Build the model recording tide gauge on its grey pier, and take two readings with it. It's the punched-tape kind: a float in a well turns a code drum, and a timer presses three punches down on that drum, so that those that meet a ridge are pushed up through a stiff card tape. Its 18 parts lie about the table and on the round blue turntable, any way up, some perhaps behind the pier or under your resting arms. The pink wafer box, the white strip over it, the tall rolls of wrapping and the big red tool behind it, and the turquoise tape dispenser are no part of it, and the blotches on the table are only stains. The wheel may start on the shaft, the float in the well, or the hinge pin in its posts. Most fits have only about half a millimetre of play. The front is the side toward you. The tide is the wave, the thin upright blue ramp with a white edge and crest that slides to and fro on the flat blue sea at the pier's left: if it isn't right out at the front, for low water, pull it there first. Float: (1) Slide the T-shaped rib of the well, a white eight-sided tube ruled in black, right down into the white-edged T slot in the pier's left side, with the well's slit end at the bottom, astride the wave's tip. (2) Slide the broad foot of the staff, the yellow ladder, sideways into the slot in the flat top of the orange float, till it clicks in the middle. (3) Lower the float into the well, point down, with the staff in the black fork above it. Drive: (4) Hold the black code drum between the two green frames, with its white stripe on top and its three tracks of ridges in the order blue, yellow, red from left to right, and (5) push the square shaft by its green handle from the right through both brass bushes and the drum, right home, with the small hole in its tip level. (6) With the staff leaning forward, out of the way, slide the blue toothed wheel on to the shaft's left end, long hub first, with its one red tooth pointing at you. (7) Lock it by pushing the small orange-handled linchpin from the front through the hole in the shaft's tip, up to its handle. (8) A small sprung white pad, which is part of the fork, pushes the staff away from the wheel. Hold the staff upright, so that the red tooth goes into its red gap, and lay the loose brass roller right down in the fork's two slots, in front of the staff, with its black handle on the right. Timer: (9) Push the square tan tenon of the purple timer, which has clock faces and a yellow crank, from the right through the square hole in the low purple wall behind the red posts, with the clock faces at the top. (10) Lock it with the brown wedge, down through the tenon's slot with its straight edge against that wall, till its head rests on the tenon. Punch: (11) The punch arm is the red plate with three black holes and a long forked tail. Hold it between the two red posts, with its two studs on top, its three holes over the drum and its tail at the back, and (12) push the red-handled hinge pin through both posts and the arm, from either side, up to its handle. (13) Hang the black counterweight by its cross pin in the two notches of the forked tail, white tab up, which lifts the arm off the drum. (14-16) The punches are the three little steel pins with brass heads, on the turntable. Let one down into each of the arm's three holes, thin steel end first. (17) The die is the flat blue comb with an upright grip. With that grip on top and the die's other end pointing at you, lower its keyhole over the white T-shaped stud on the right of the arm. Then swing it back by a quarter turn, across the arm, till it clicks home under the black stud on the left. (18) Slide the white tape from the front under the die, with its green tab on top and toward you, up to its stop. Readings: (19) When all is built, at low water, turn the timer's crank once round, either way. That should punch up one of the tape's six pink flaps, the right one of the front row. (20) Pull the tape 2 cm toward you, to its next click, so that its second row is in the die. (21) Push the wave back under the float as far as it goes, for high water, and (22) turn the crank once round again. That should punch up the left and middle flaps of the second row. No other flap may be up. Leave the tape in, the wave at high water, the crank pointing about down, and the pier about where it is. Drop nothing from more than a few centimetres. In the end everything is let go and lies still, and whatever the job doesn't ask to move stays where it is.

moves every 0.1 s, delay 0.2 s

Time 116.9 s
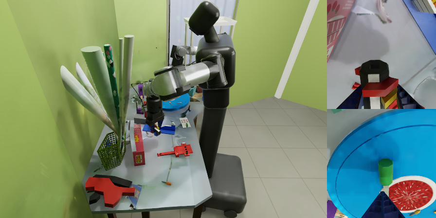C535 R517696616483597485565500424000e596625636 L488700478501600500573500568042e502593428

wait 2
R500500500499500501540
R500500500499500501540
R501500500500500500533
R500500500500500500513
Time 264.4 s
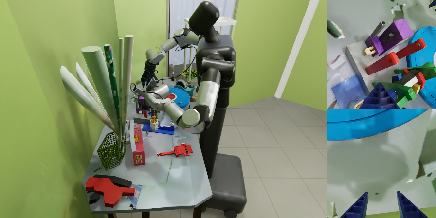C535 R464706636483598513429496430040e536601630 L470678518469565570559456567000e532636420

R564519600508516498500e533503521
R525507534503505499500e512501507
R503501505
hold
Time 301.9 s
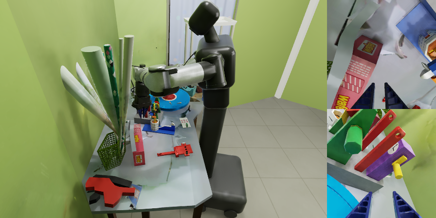C535 R478692570447522418434429523029e574637630 L470691488494600493574509566015e497598438

L565538449502465487500e527503459
L572533450500462487500e530499460
L576526455499462486500e531496464
L573518462498464486500e530493470
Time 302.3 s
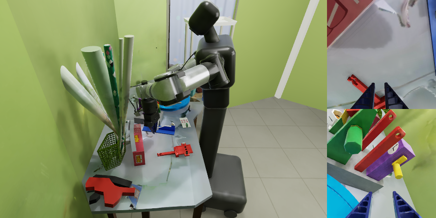C535 R478692570447522418434429523029e574637630 L492704470512599498536498593015e505598425

L564510470497469488500e527491476
L550505479497476491500e521492483
L531502489498485495500e513494490
L513500496500495498500e505497496
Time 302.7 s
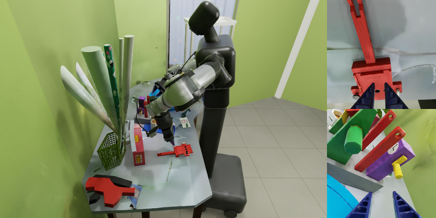C535 R478692570447522418434429523029e574637630 L518709457528596504490499599015e515596415

L503500500
hold
hold
hold
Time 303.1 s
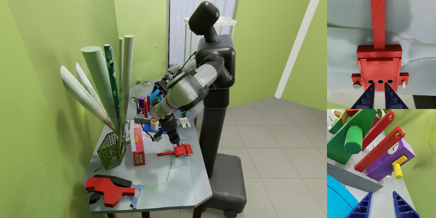C535 R478692570447522418434429523029e574637630 L521709456529596505486500599015e518594413

L500500500500500500540
L500500500500500500540
L499500500500500500540
L499500500500500500540
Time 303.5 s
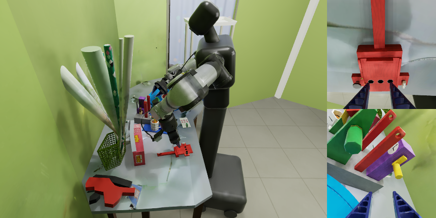C535 R478692570447522418434429523029e574637630 L521709456529596505486500599054e518594413

L499500500500500500527
L500500500500500500511
hold
hold
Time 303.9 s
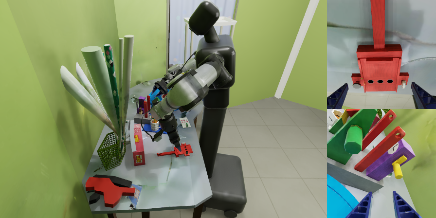C535 R478692570447522418434429523029e574637630 L521709456529596505486499599087e518595413

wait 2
L501505500
L501510500
L504513500
L505514500
L504510499
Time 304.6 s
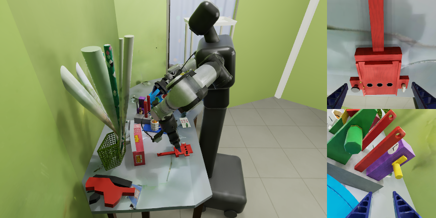C535 R478692570447522418434429523029e574637630 L521712457529596505486499599087e517596413

L504509499
L504512500
L505511500
L503509499
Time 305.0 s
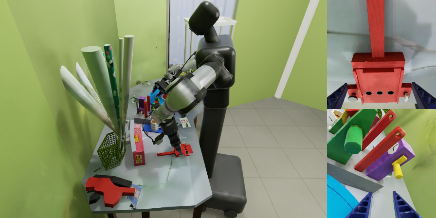C535 R478692570447522418434429523029e574637630 L523717457529596505486499599087e516599414

L502507499
L502506499
L502504499
L501501499
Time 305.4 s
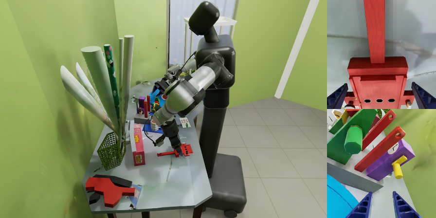C535 R478692570447522418434429523029e574637630 L524720457529596505486499599087e516602415

L501500499500499500460
L501500499500499500460
L501500499500500500460
L501500499500500500460
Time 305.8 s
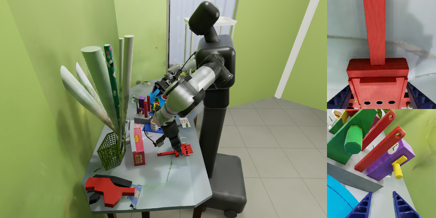C535 R478692570447522418434429523029e574637630 L524720457529596505485499599066e516602415

L501500499500500500460
L501500500500500500460
L500491500
L500482500
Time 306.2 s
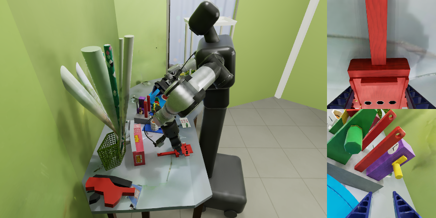C535 R478692570447522418434429523029e574637630 L524719457529596505485499599066e517600414

L498471501
L498464502
L498462503
L498463503
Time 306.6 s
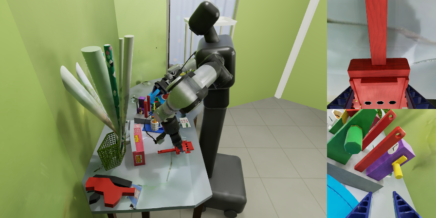C535 R478692570447522418434429523029e574637630 L524709456529595505485500599066e519595412

L498478502
L498493502
hold
hold
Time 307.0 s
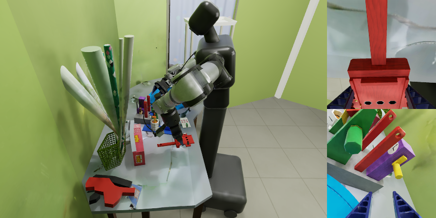C535 R478692570447522418434429523029e574637630 L524700456529596505485499599066e522588411

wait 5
R499500501e500500500
R494501505499503499500e499500500
R486501510499507497500e499500500
R480502515499510496500e498500500
R474500519498513495500e498500499
R470501525496516493500e497500499
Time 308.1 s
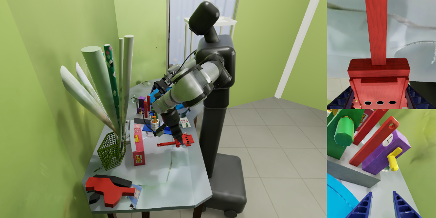C535 R473692574441524423433432530029e574637630 L524700457529596505485499599066e522588411

R468501530495519493500e496500499
R466502537495522493500e496500499
R467503542494523492500e495500499
R468502546491525491500e494500499
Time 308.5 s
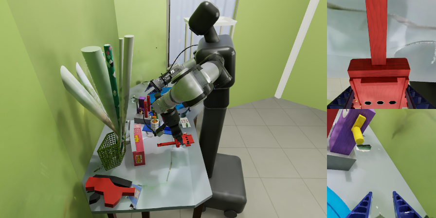C535 R460694588424527441438442553029e572637630 L524700457529596505485499599066e522588411

R470504553490528491500e494500499
R475505557490529491500e494500499
R481507559489530491500e494500499
R487507561488531492500e494500499
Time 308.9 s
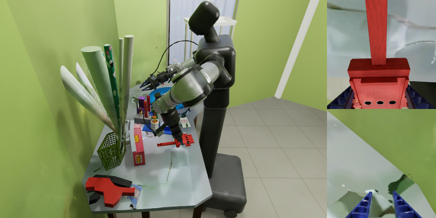C535 R448696610410532471459460582029e570637630 L524700457529596505485499599066e522588411

R494509562487532492500e494500498
R501510561487533493500e494500499
R508511559487534494500e494500499
R516512555487533494500e494500499
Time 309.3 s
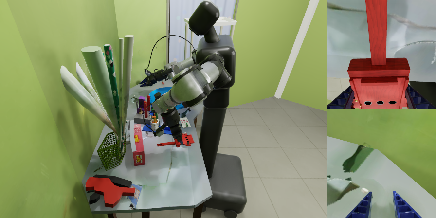C535 R446700637410542508500480598029e568637630 L524700457529596505485499599066e522588411

R522513551487533495500e494500499
R528513546488533495500e494499499
R533513540488533495500e494499499
R535511534489532496500e494499499
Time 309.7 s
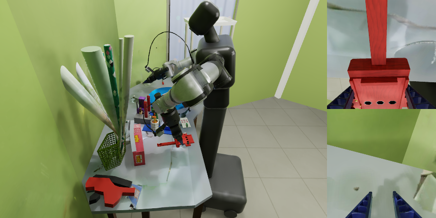C535 R456706659427554541547497588029e566637629 L524700457529596505485499599066e522588411

R538510527491531497500e494500499
R540510521492529497500e495500499
R539509515493527497500e495499499
R537506511494525497500e495499499
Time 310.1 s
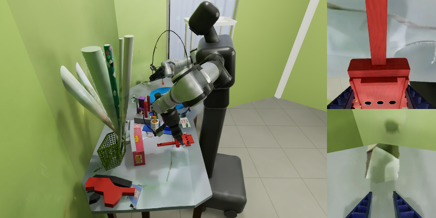C535 R473711672454565561582504557029e564636629 L524700457529596505485499599066e522588411

R535504507495522496500e496500499
R533503504495520497500e496500499
R528502501496518498500e497499499
R524501500498515498500e497499499
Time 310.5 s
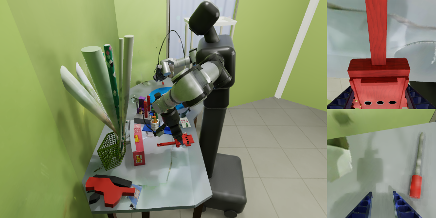C535 R489713675480572567597503526029e562636629 L524700457529596505485499599066e522588411

R518500499498511498500e497500499
R514501498499508498500e498500499
R507500498499505499500e498500500
R502501498e499500500
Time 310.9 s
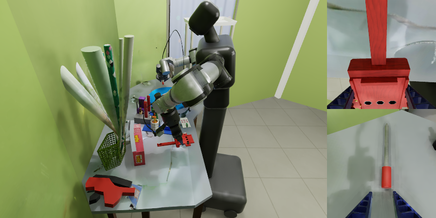C535 R497714675494573568600500508029e561636628 L524700457529596505485499599066e522588411

hold
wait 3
R499501501500500500508
R499502503500500500508
R499503504499500500505
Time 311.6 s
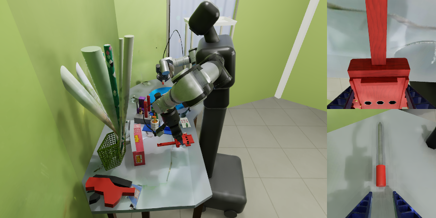C535 R498714675496574567600500507033e561636628 L524700457529596505485499599066e522588411

R499503503
R499502503
R499503502
R499503503
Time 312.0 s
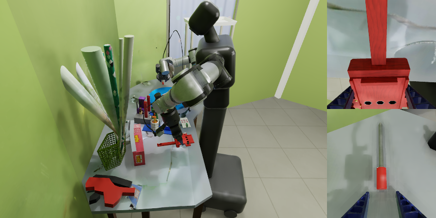C535 R497715676496575566600500507037e560636628 L524700457529596505485499599066e522588411

R500503503
R500503503
R500504503
R500504503
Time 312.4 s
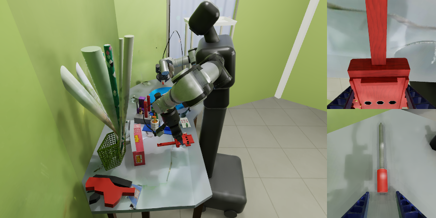C535 R497716678496575566600500506037e560636628 L524700457529596505485499599066e522588411

R500504503
R500503502
R500502503
R499503503
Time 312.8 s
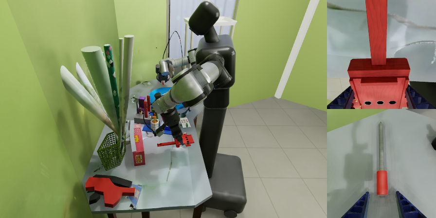C535 R497718679496575566600500506037e559636627 L524700457529596505485499599066e522588411

R499503503
R500503503
R500503504
R500503504
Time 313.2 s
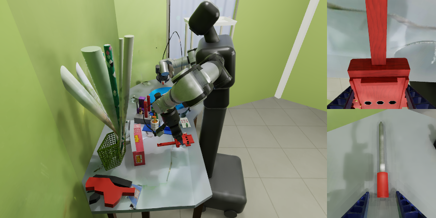C535 R497719680496575566600500506037e558636627 L524700457529596505485499599066e522588411

R500503503
R500503503
R500503503
R500503503
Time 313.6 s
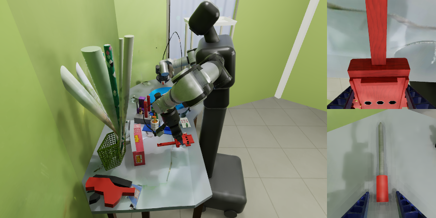C535 R497720681496575566600500506037e557637626 L524700457529596505485499599066e522588411

R500503503
R499503504
R500502503
hold
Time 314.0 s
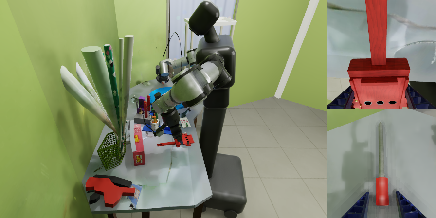C535 R497722682496575566600500506037e557637626 L524700457529596505485499599066e522588411

hold
hold
hold
R500500500500500500462
R500500500500500500462
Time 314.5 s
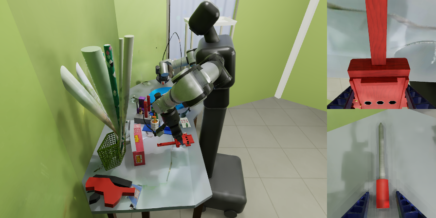C535 R497722683496575566600500507037e556637625 L524700457529596505485499599066e522588411

R500500500500500500478
R500500500500500500485
R500500500500500500485
R500500500500500500485
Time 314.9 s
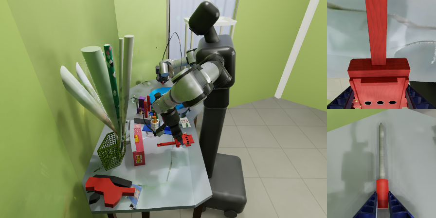C535 R497722683496575566600500507016e557636626 L524700457529596505485499599066e522588411

R500491500
R500482500
R498470500
R498464499
R497462500
R498463499
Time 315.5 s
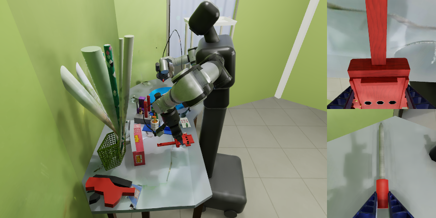C535 R497711683496575566600499506016e559633630 L524700457529596505485499599066e522588411

R499478499
R498493500
hold
hold
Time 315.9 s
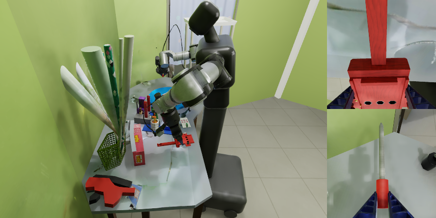C535 R497702682496575566600500507016e562630633 L524700457529596505485499599066e521588411

hold
L498499501e498501501
L491496505498499498490e491503505
L483490511497499495490e482505512
L475482518497500494490e475505518
L471472525496500493490e471502524
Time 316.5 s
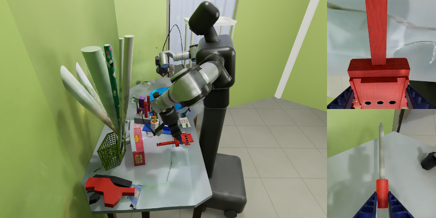C535 R497702682496575566600500507016e562630633 L520696460534594503484503599066e516589415

L471460533496501491490e467498531
L472450540498503491490e467492536
L477441542499504491490e470486539
L484436542499506491490e474482540
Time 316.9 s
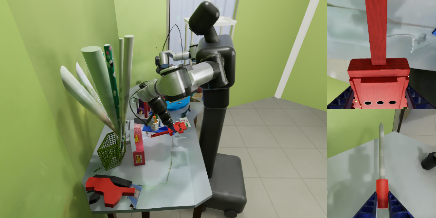C535 R497702682496575566600500507016e562630633 L512681472547588498487509599066e506588425

L490437538499507491490e479480540
L495443533500506493490e485480535
L498455524500505495490e492483526
L500473514500504497490e495490516
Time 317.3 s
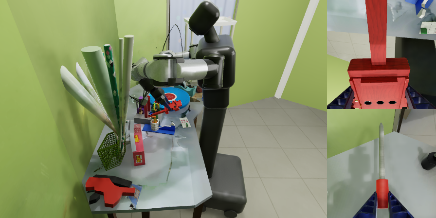C535 R497702682496575566600500507016e562629633 L509655488558581493497511599066e497581439

L499490505e498496507
L499498501
hold
hold
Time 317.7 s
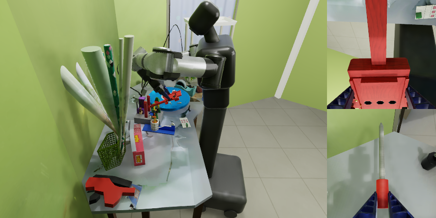C535 R497702683496575566600500507016e562629633 L508648491560580491501511599066e495578445

hold
L497502503e499501503
L489507512502501502490e495503511
L479513524503502505490e491505522
L470520534504502507490e489507533
L464524542505503508490e489509542
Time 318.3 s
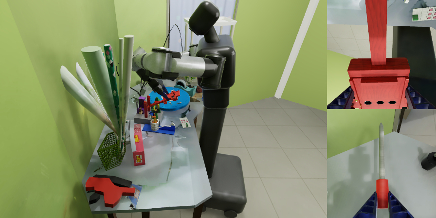C535 R497702683496575566600500507016e562629633 L504651496557581491502509600066e493579451

L461527547504504510490e490512549
L461528551504505512490e494513553
L464527551505506512490e499513552
L467524548504506512490e503513550
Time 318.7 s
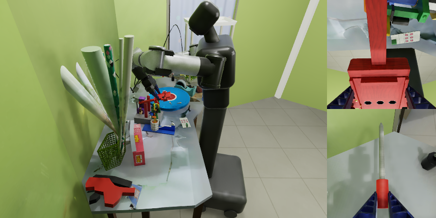C535 R497702683496575566600500507016e562629633 L489662515545589493509503600066e490584469

L472521543503505512490e506512545
L477517536503505510490e508511538
L483512526502504508490e507509529
L489507516501502505490e505505517
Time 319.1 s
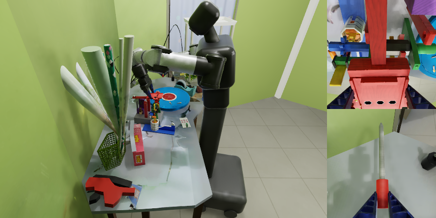C535 R497702683496575566600500507016e562629633 L478672535529595495519500598066e491589487

L495503506e502502508
L498501501
hold
hold
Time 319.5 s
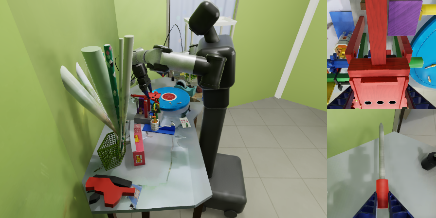C535 R497702683496575566600500507016e562629633 L476673537527596495520500598066e493590493

hold
R498499499500499500490e500500500
R493498499500495500490e501499501
R484496498501489500490e501497502
R476495495502483499490e501496503
R471494491503478498490e501495504
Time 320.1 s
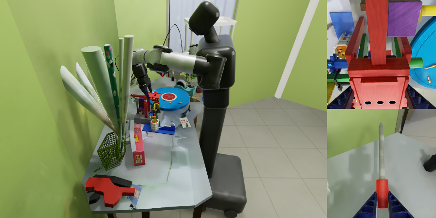C535 R494701683491574566599500514016e562629634 L476673538526596495520500598066e493590493

R465491487504474498490e501493505
R461490482506470498490e501492505
R458490476507467497490e501491505
R458489470508464496490e501490506
